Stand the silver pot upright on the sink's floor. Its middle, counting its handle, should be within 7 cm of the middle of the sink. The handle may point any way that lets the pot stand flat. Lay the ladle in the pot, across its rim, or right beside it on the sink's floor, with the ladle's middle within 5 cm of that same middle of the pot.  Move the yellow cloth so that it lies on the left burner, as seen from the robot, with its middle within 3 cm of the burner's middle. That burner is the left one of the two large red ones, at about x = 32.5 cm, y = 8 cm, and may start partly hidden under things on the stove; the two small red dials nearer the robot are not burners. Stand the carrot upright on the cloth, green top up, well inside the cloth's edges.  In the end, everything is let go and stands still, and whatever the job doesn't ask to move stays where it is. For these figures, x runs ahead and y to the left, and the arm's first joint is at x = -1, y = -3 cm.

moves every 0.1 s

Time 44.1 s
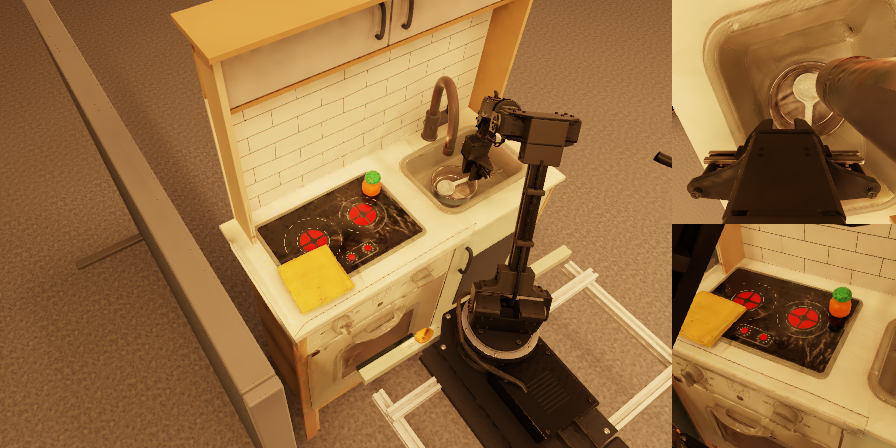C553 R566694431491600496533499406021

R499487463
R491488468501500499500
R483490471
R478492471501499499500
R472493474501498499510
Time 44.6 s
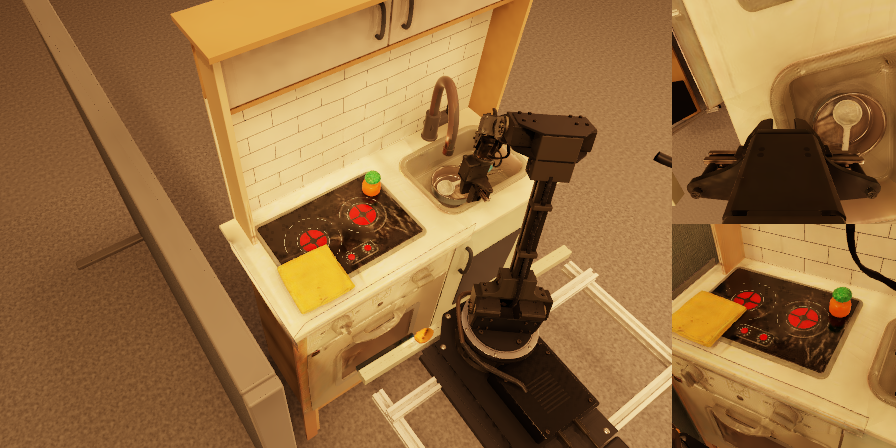C553 R561691413492600497534499406023

R469493479501497499510
R467494480501496499505
R480495488
R479496489501498499506
R472496486501499498506
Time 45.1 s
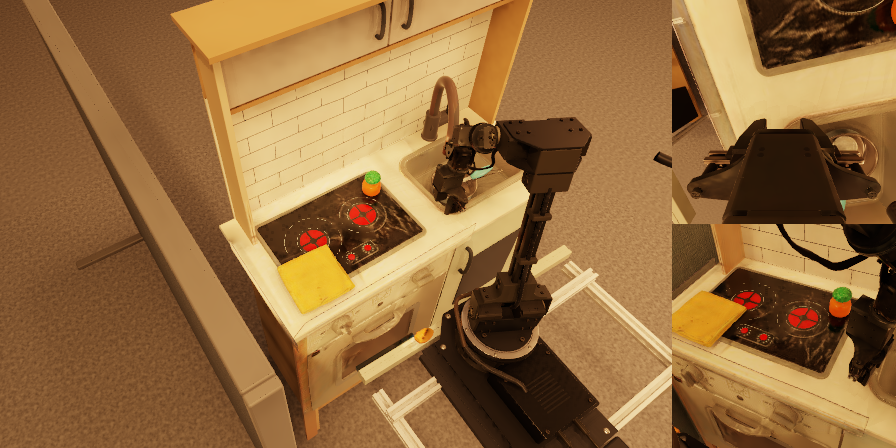C553 R550690407494600497537500407032

R466496482501497498500
R477496489501497499500
R478496489500497500505
R472497486500499499505
R466496484501498499500
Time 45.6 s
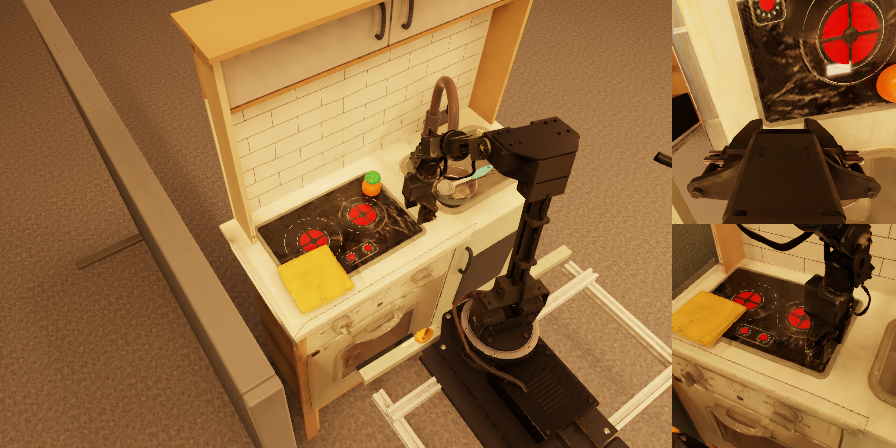C553 R534689401496600498541499409040

R479497489501497499500
R479497489501497499505
R473496487501499499505
R466496485
R478497490
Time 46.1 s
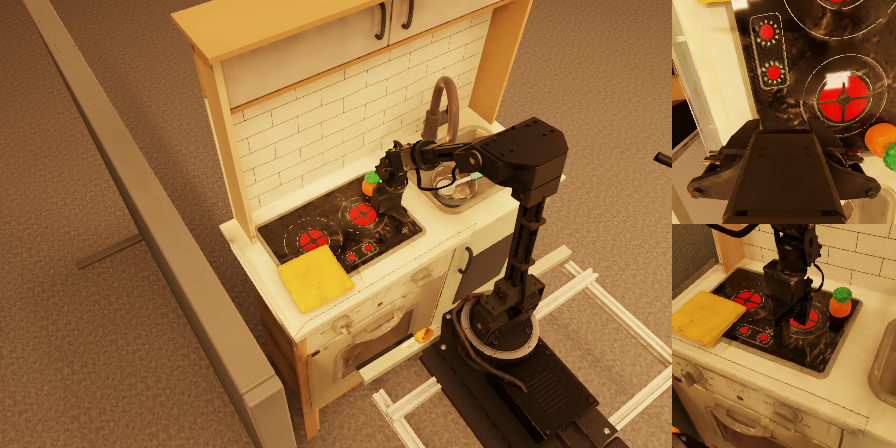C553 R521689394498600498545499411044

R479497490500497499505
R472496488500498499505
R465496486
R479499488
R480500488499498498500
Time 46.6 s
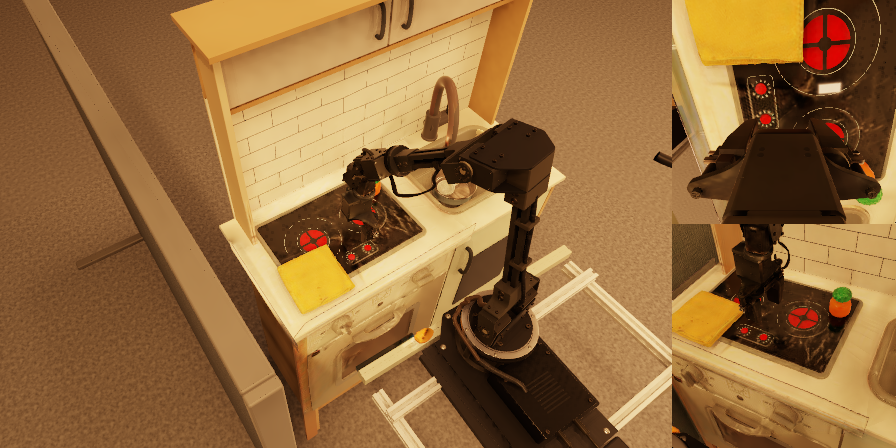C553 R508687391496600501548503412049

R473499487
R467499484500498498500
R480500488499497498500
R483500489499498498506
R480500490499500498506
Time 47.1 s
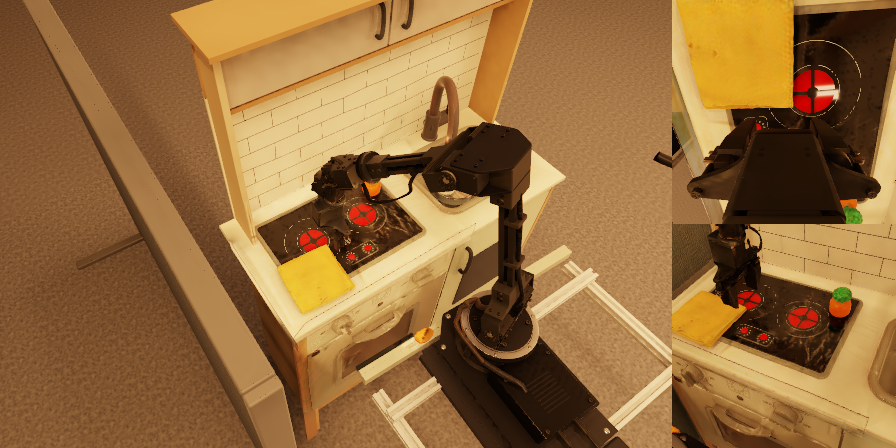C553 R495686386497600502550503413052

R480500489
R483500489
R487500492499500498500
R493500495
R495502495
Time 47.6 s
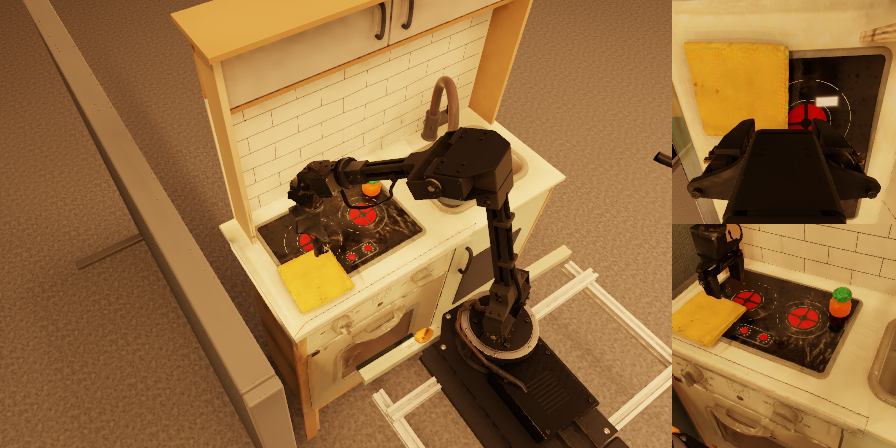C553 R488686383497600501551503414054

R496502496
R496503496
R496503496500500498500
R496502496
R495503496
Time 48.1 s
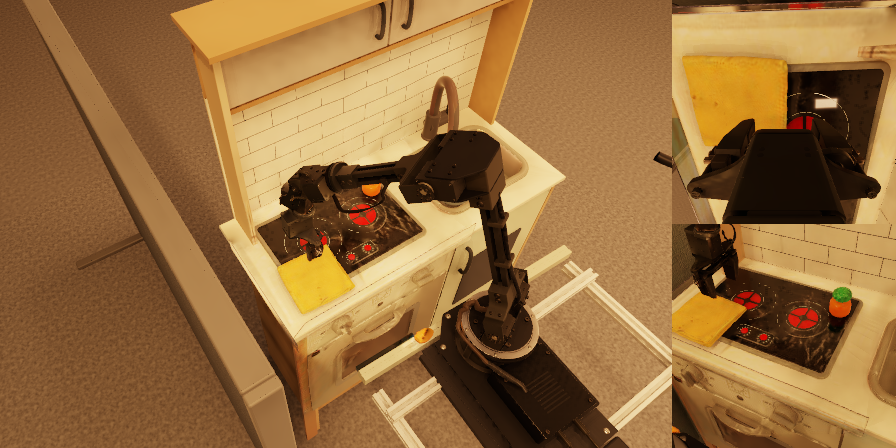C553 R484687382497600502552503415054

R497502497
R500501498
R502500499
R502500499
R502500499
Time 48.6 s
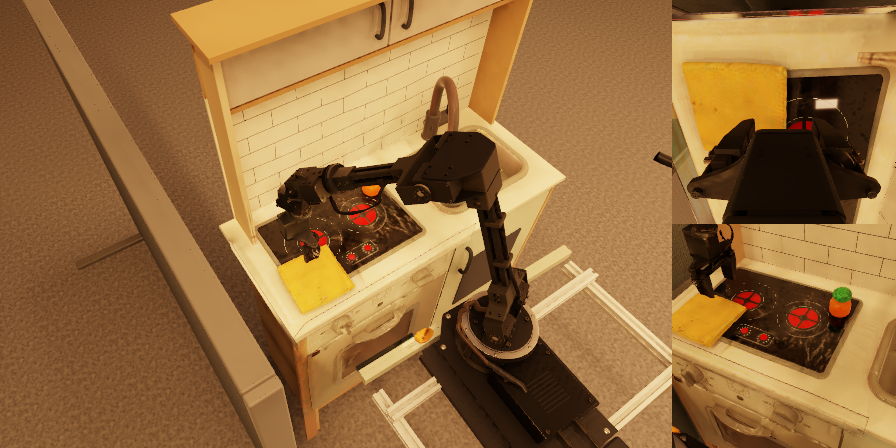C553 R484688381498600501552502415054

hold
hold
hold
R502509499
R502517498
